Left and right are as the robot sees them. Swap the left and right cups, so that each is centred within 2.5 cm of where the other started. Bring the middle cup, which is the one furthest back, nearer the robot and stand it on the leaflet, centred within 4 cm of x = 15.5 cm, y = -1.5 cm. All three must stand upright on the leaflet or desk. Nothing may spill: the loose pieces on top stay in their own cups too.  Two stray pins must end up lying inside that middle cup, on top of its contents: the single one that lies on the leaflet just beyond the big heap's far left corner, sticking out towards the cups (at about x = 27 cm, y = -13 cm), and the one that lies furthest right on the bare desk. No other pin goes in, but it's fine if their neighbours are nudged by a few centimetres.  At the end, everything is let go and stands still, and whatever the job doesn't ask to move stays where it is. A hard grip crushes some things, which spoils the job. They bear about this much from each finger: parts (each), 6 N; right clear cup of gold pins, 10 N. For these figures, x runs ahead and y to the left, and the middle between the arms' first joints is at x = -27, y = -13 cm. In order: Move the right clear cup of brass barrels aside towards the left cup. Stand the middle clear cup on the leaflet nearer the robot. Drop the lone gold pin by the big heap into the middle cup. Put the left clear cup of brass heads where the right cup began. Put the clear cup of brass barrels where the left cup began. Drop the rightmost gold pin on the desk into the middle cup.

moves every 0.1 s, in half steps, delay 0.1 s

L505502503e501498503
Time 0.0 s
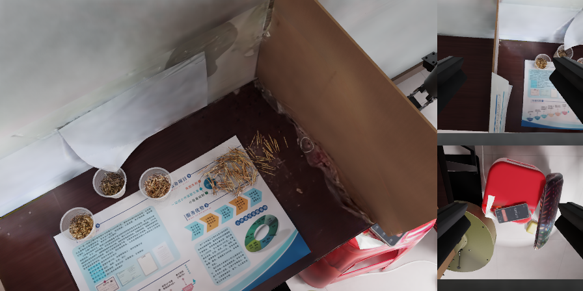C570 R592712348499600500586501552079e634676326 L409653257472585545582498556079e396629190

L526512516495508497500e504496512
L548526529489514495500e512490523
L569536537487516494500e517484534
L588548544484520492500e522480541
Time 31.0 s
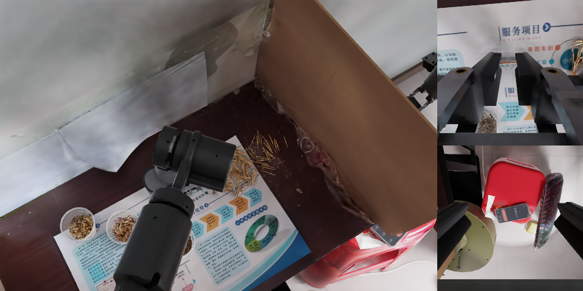C570 R592712348499600500586501552078e634676326 L473738309497600505590501544015e465634238

L500486500
L499496502
hold
hold
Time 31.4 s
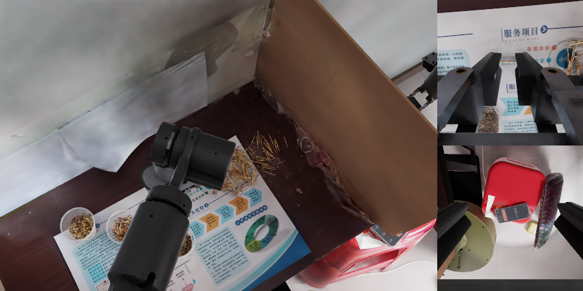C570 R592712348499600500586501552078e634676326 L473736309496600505589501545015e464632238

hold
L500500500500500500528
L500500500500500500528
L498500499500500500521
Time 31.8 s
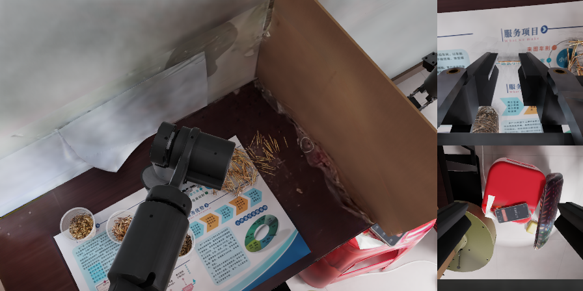C570 R592712348499600500586501552078e634676326 L473736309496600505589501545037e464632238

L500500500500500500505
hold
hold
hold
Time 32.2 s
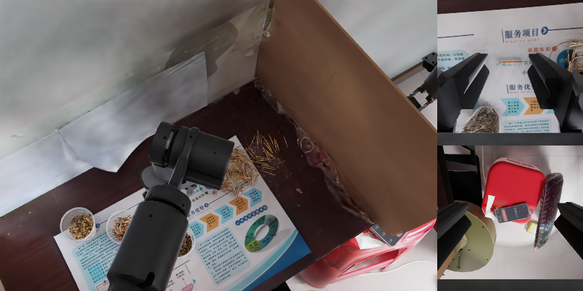C570 R592712348499600500586501552078e634676326 L473736309497600505589501545041e463632238

hold
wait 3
L502504501500500500486
L502508501500500500486
L503510499499500502490
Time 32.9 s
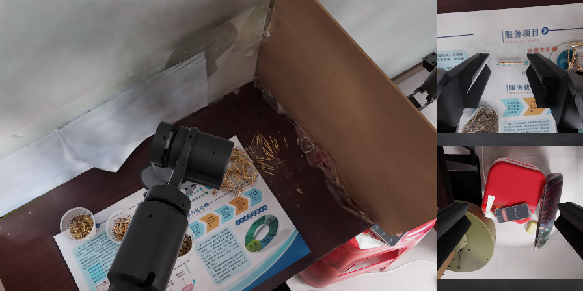C570 R592712348499600500586501552078e634676326 L473736309497600505589501545025e464633238

L503510499
L504510500
L503508499
L503508499
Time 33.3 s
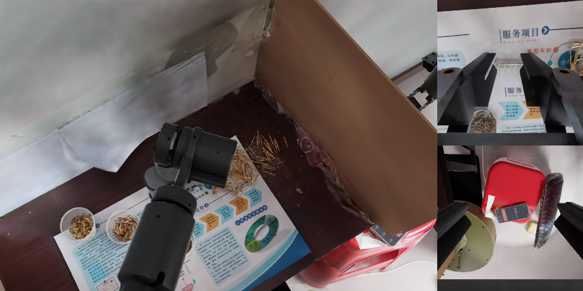C570 R592712348499600500586501552078e634676326 L473738309496600505589501545025e467636238

L499506502
L503506499
L503504499
L500504500
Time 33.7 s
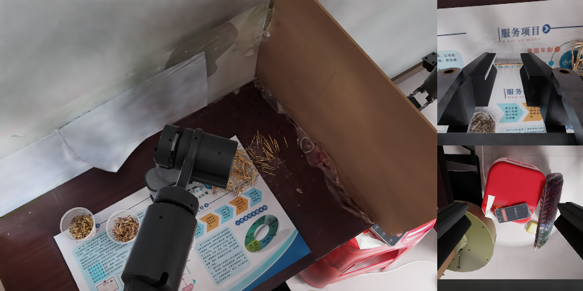C570 R592712348499600500586501552078e634676326 L474739309496600504589502545025e468637238

L500504500
L500504500
L500504500
L501506498
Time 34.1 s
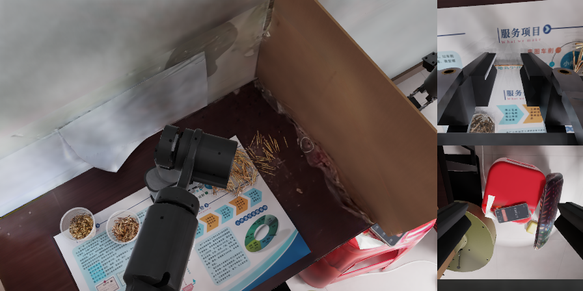C570 R592712348499600500586501552078e634676326 L473740309496600505589501545025e468638238

L501506498
hold
L500502500
L502504501
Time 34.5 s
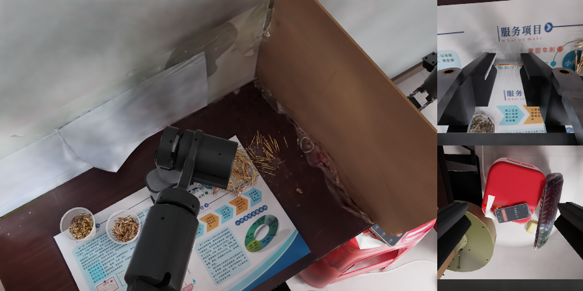C570 R592712348499600500586501552078e634676326 L474741309496600504589502545025e468638238

L500506500
L500506500
hold
hold
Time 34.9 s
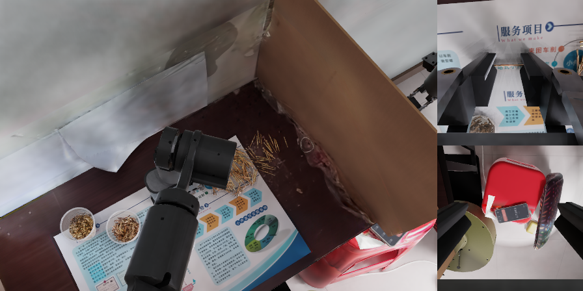C570 R592712348499600500586501552078e634676326 L474741309496600504589501545025e469639238

hold
hold
L500502500500500500489
L502502501500500500489
L503500502500500500492
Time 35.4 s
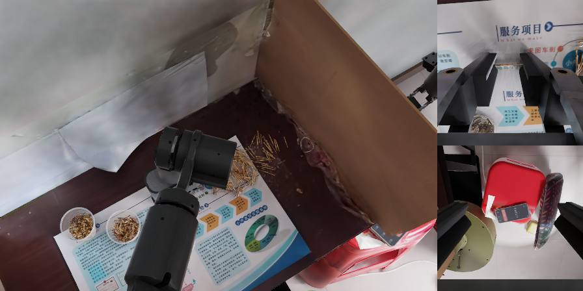C570 R592712348499600500586501552078e634676326 L475741309497600505589501545016e469638238

hold
L498500499
hold
L501496498
L501490498
L499482502e483480501
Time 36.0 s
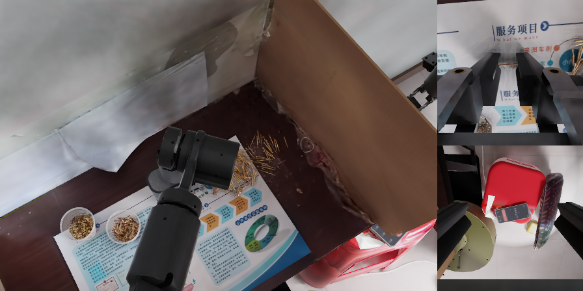C570 R592712348499600500586501552078e634676326 L475741309496600504590502544016e468637238

L497478501
L500476500e477474500
L499476502
L499486502
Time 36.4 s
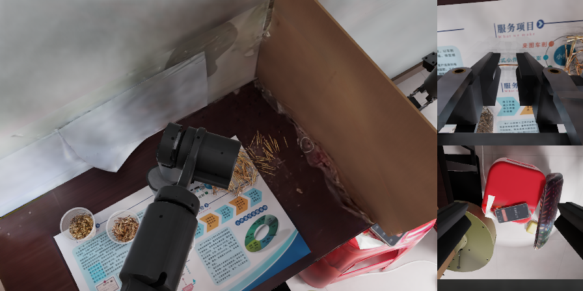C570 R592712348499600500586501552078e634676326 L475736309497600504590501544016e467634238

L499496502
hold
Le491496499
L500490500e486486501
L500480500e479476499
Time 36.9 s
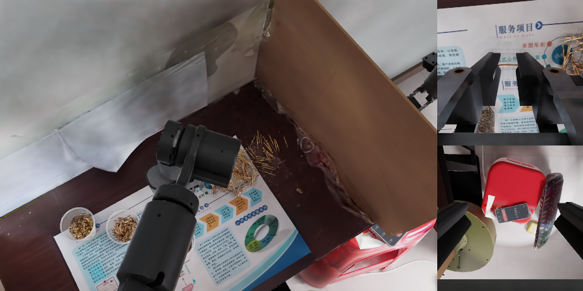C570 R592712348499600500586501552078e634676326 L475735309496600504590502544016e465631238

L499456502503500499500e468456499
L497436501504500500500e460440497
L497434486505502503500
L498440476506502501500
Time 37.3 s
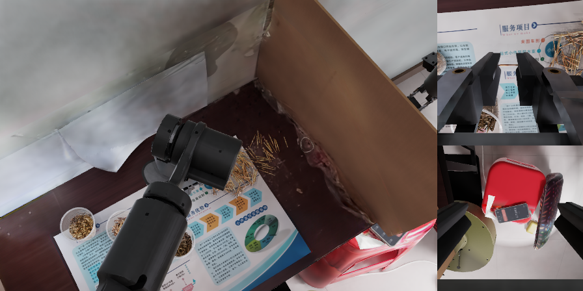C570 R592712348499600500586501552078e634676326 L475724307496600506590501545016e457621237

L498462450506502501500
L497482428508502502500
L498492431508504502500
L497500432506504501500
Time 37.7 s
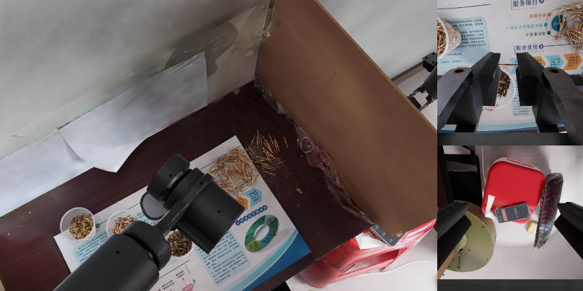C570 R592712348499600500586501552078e634676326 L475719293495599510590500543016e445607231

L501504452
L500502472502502501500
L499500490
hold
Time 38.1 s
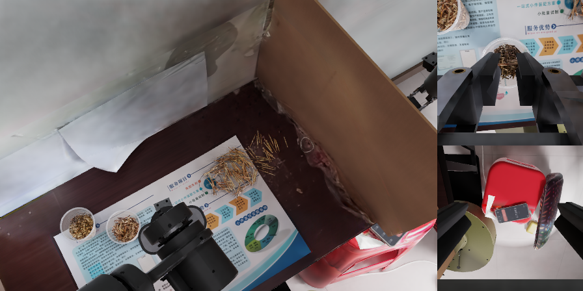C570 R592712348499600500586501552078e634676326 L475720285494599512591500542016e440601228

hold
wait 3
L497512501
L493524503
L496526502
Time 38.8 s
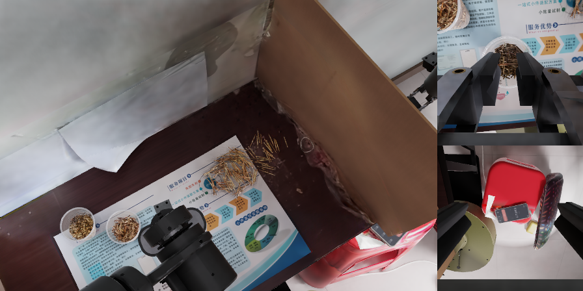C570 R592712348499600500586501552078e634676326 L474722286494599512591500542016e440602228

L500526500
L500516500500500500509
L500504500500500500509
L500500500500500500507
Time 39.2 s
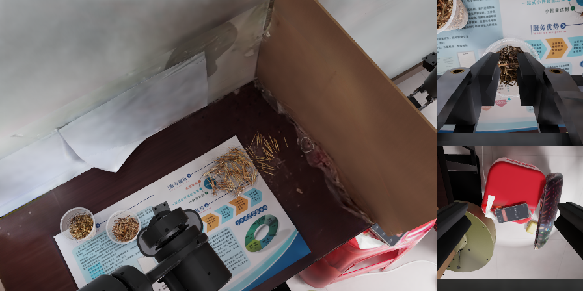C570 R592712348499600500586501552078e634676326 L474725286494599512591500542022e440604229

hold
hold
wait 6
L500488500
L500474500
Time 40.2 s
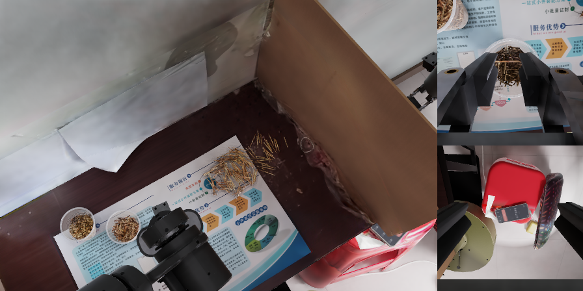C570 R592712348499600500586501552078e634676326 L474725286494599513591500542023e439603228

L486456503500500500538
L473442507500500500538
L474454508500500500540
L482470506500500500527
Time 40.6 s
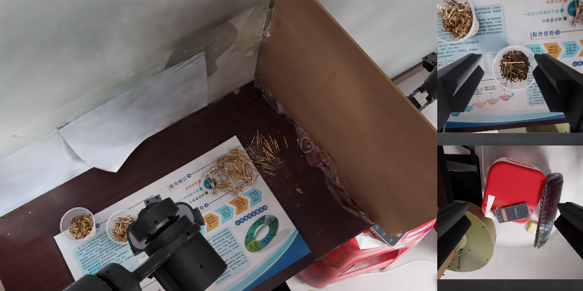C570 R592712348499600500586501552078e634676326 L470715288494599513591500542062e438600226

L492486502500500500516
L497496501500500500507
hold
hold
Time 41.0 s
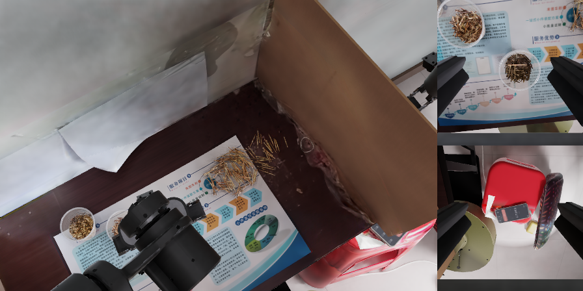C570 R592712348499600500586501552078e634676326 L469713288494599513591500542076e436599225

hold
L478506505502494501500e495498497
L420522517507478504500e482498491
L357536523511462509500e468498483
L326540516513456510500e463500480
L337536502511462509500e465500481
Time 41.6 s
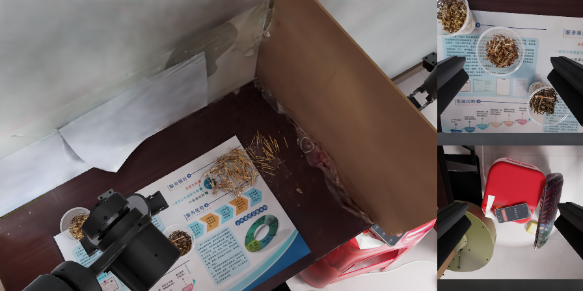C570 R592712348499600500586501552078e634676326 L443720291486598517578501563076e432599223

L393524496506476506500e477502488
L457510497502490501500e491502495
L491502499
hold
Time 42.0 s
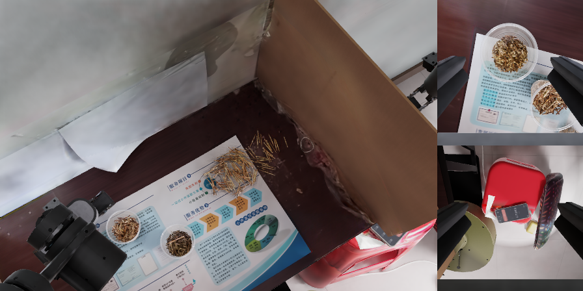C570 R592712348499600500586501552078e634676326 L429723291481597518571501571076e428599221

hold
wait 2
L496506502
L493512508
L492522509
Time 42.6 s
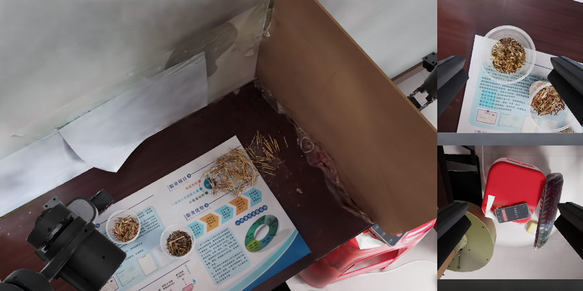C570 R592712348499600500586501552078e634676326 L428723291481597518570500571076e428600221

L490530508
L491532506
L492532505
L496526502
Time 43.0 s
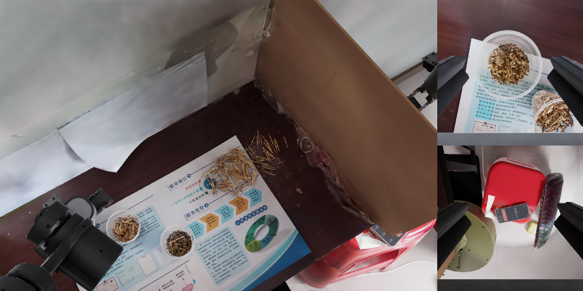C570 R592712348499600500586501552078e634676326 L427730293482597518570500571076e428604223

L498520503
L499510502
hold
L500500500500500500487
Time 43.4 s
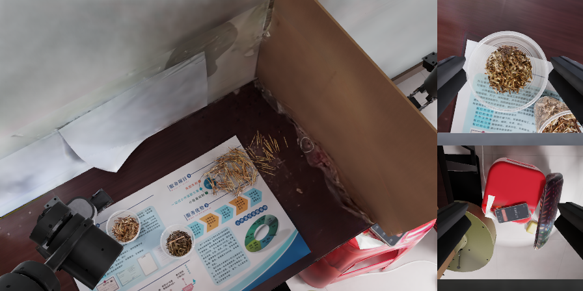C570 R592712348499600500586501552078e634676326 L426732293482597518570500571076e428606224

L500500500500500500487
L500500500500500500489
hold
hold
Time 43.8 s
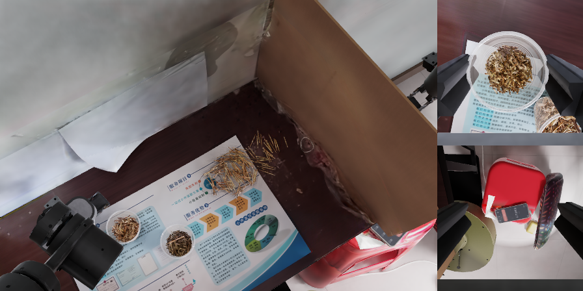C570 R592712348499600500586501552078e634676326 L426732293482597518570500571061e428606224

hold
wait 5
L500500500500500500513
L500500500500500500512
L500500500500500500510
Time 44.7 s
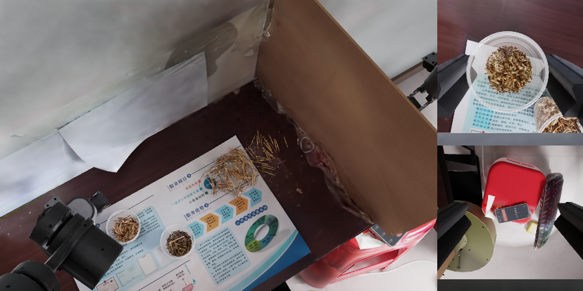C570 R592712348499600500586501552078e634676326 L426732293482597518570500571070e428606224

hold
hold
hold
hold
L500500500500500500489
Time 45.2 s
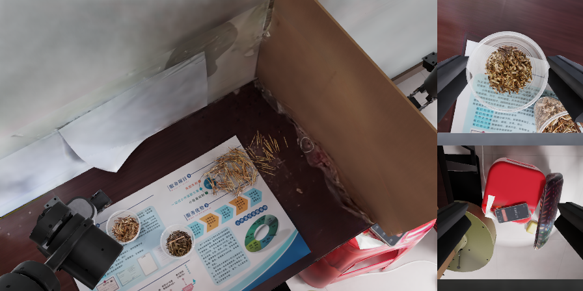C570 R592712348499600500586501552078e634676326 L426732293482597518570500571071e428606224

L500500500500500500489
L500500500500500500491
hold
hold
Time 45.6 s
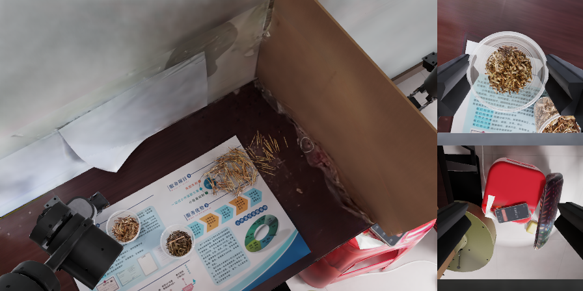C570 R592712348499600500586501552078e634676326 L426732293482597518570500571061e428606223

hold
L500496500
L500492500
L500484500
L500476500
L499478502
L500486500
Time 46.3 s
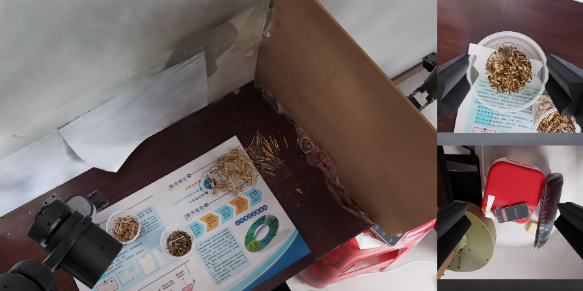C570 R592712348499600500586501552078e634676326 L426728294481597518571500571061e428604223

L500494500
hold
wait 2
L500490500
L500482500
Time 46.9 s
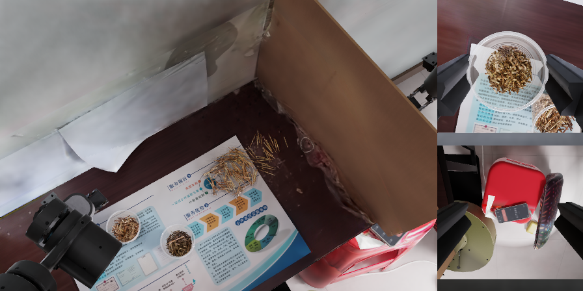C570 R592712348499600500586501552078e634676326 L426727294481597518571501571061e428603222

L504472505
L506464509
L524468526500504500500
L540480543500508500500
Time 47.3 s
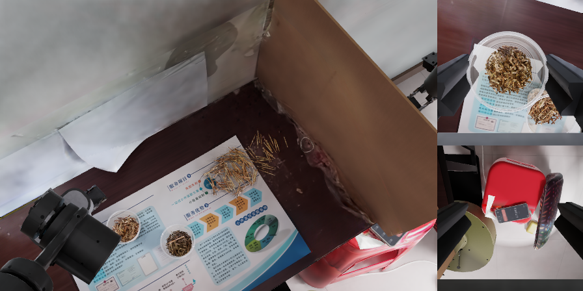C570 R592712348499600500586501552078e634676326 L428720296481597518571501570061e430602223

L556488555500510500500
L566494561500510500500
L576498553500510500500
L586504543500510500500
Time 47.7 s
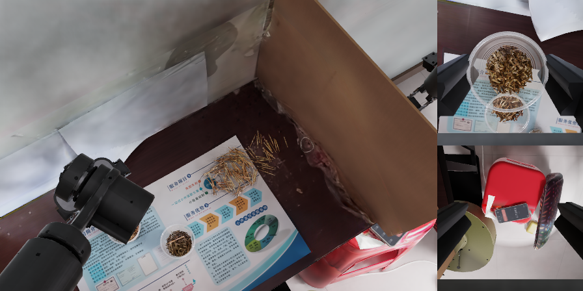C570 R592712348499600500586501552078e634676326 L441718309483596520577500564061e440606229

L590506529500510500500
L592508518500510500500
L573518511500508500500
L555526510500506500500
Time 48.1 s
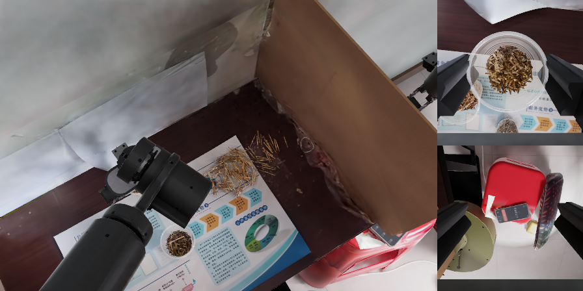C570 R592712348499600500586501552078e634676326 L460720313484596521581500558061e450610234

L532540505
L512550500e502544508
L503542499e494540506
L501530498
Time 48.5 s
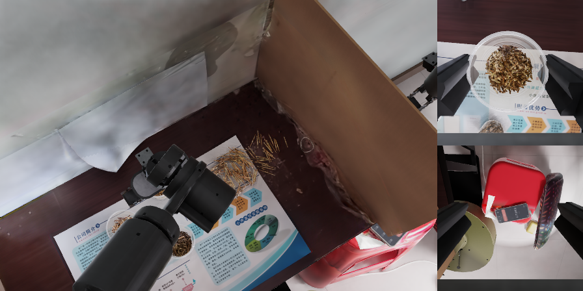C570 R592712348499600500586501552078e634676326 L464730313485597520582501557061e454616236

L500520500
L500516500
L500508500
hold
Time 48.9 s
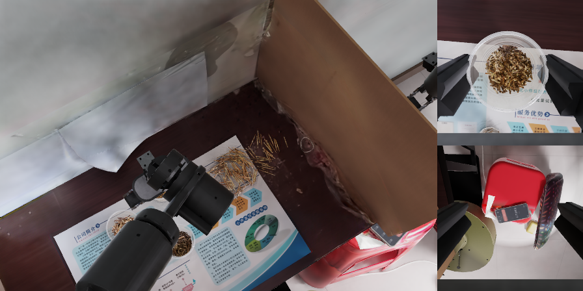C570 R592712348499600500586501552078e634676326 L464732314485597521582500558061e453619237

L501502498500500500518
L500500500500500500518
L499500502500500500514
L500502500500500500505
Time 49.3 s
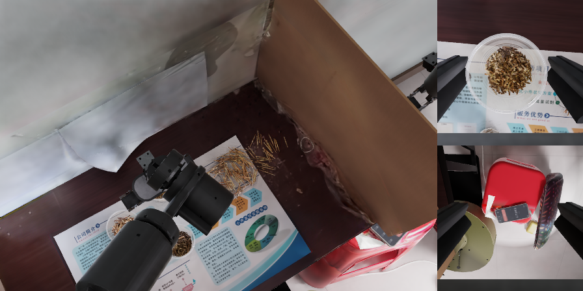C570 R592712348499600500586501552078e634676326 L464732314485597521582500558076e453619237

hold
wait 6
L502488497
L503476495
L503458490
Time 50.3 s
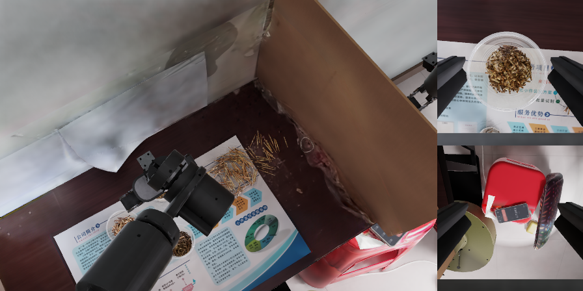C570 R592712348499600500586501552078e634676326 L464730314485596521582500557076e452616236

L506442487500502500500
L489450475500510500500
L474466461500516500500e436462471
L457480444500526500500e409464457
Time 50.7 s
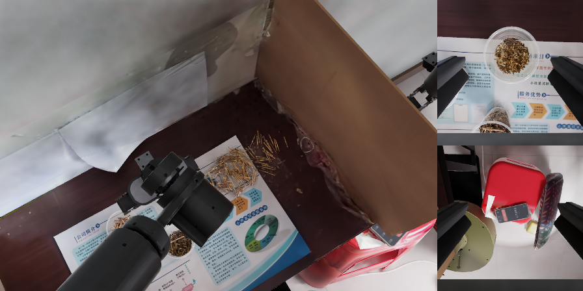C570 R592712348499600500586501552078e634676326 L463721307486597521586501552076e445608231

L447490430500534500500
L448504436500530500500
L454514444501526498500
L470512465501518498500
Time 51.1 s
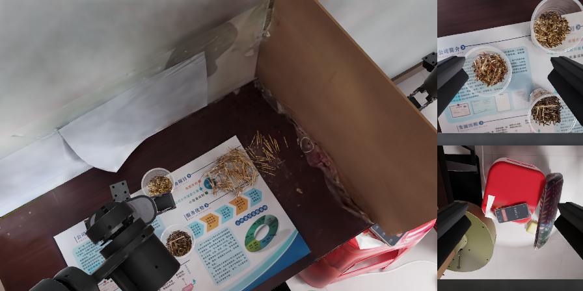C570 R592712348499600500586501552078e634676326 L453722293492597524595500530076e429603223

L480508479500510500500
L494504491
hold
hold
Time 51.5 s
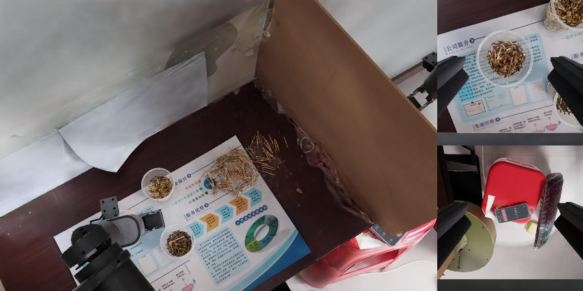C570 R592712348499600500586501552078e634676326 L450723291493597524597500526076e423603219

hold
L497506501
L495514501
L492522505
L494530506
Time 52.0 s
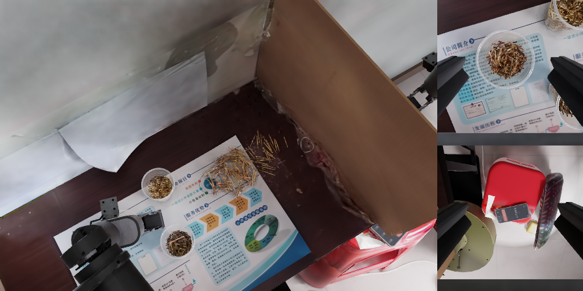C570 R592712348499600500586501552078e634676326 L450725291493597524597500526076e423605220

L496532507
L499532506
L501524505
L500518504
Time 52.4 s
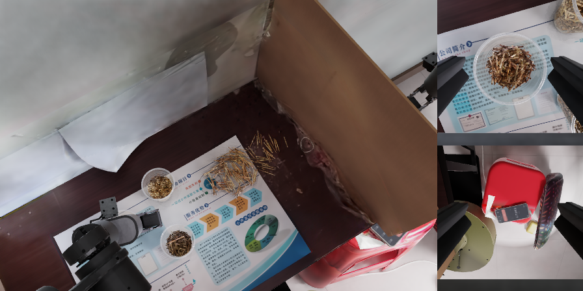C570 R592712348499600500586501552078e634676326 L448731293493597524597500526076e423608221

L499510502
hold
L502500501500500500485
L500500500500500500485
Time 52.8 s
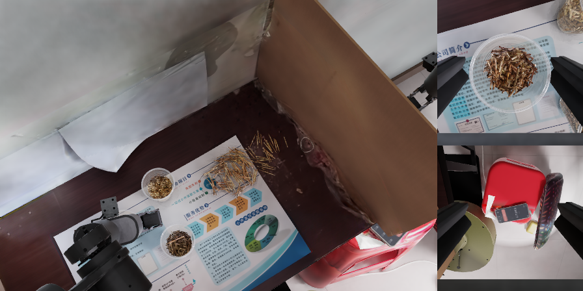C570 R592712348499600500586501552078e634676326 L448732293493597524597500526074e424610222

L500500500500500500488
hold
hold
hold
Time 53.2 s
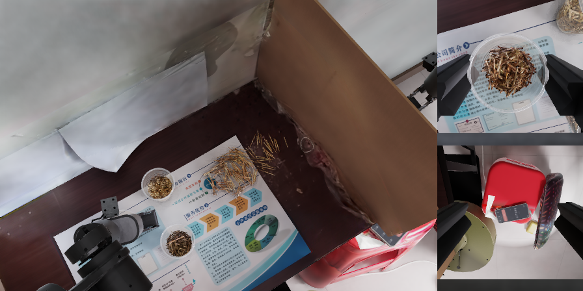C570 R592712348499600500586501552078e634676326 L448732293493597524597500526060e424610222

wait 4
L500500500500500500513
L500500500500500500513
L500500500500500500511
hold
